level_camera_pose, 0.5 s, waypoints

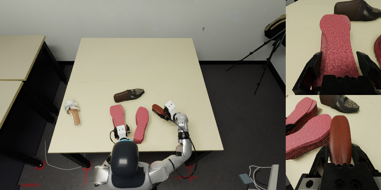R 142 963 491, -60 58 56, 69 1 72, 43. L -133 1062 428, -23 36 90, 97 0 24, 71. Camera 1121, 1 84 55, 100 -2 0
R535741373440558556569501572043 L467765357477536590597500524071

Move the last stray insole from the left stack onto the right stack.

R535741373441558556569501572025 L466763357478537590597500524043
